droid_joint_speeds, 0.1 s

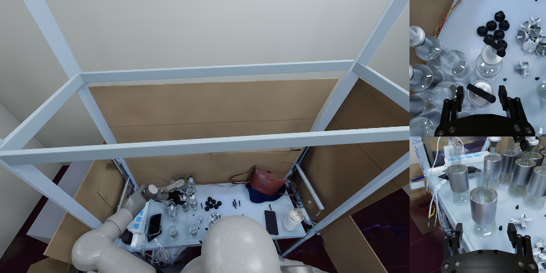R joints 7 41 -70 -114 22 3 -7, 267 85 90, 47 84 -26, 87 -49 0, 68. L joints 76 120 -50 -87 -65 10 -42, 474 223 153, 23 -62 -75, -93 -36 0, 54. Camera -47 78 1229, 71 -1 -71, -4 -100 -2

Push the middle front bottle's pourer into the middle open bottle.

[0.00, 0.00, 0.00, 0.00, 0.00, 0.00, 0.00, 0.00, -0.19, -0.14, 0.00, -0.07, 0.05, 0.12, -0.18, 0.21]
